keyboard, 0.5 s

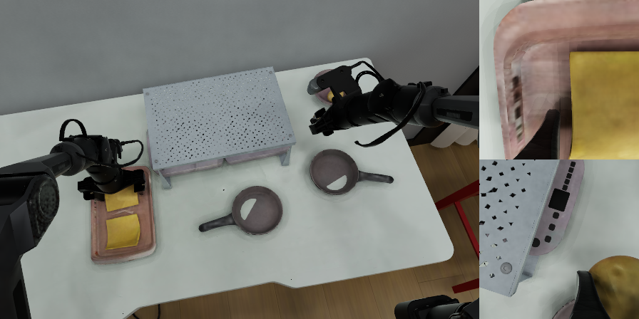R 185 691 421, -28 87 40, 86 5 51, 41. L -286 839 302, 0 100 -1, 98 0 17, 86. Camera 859, 0 91 42, 100 0 0

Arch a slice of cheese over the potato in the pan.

R> a72 f20 s106 i3 q1 x4 L> a1 w1 x18
